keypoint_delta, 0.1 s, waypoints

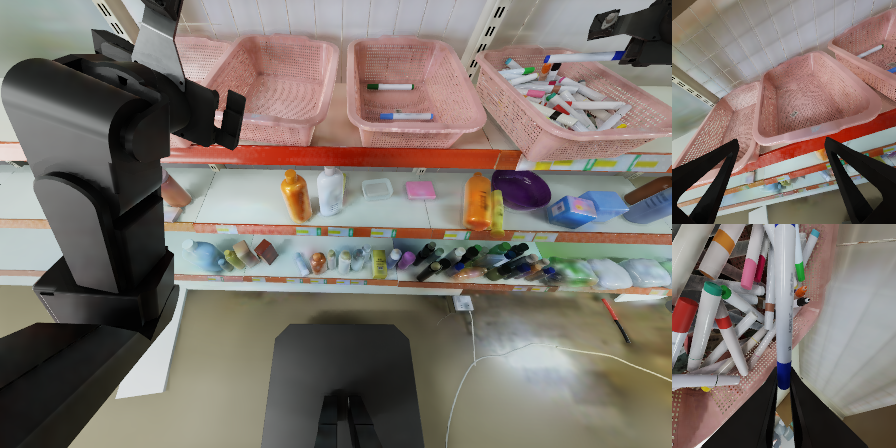R 528 182 451, 37 70 61, 16 -70 70, 12. L -188 167 312, 0 37 93, 91 39 -16, 99. Base. Camera 338, 0 87 50, 100 0 0

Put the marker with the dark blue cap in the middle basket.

R483502495502495505501513487 L501500500498501501498499499
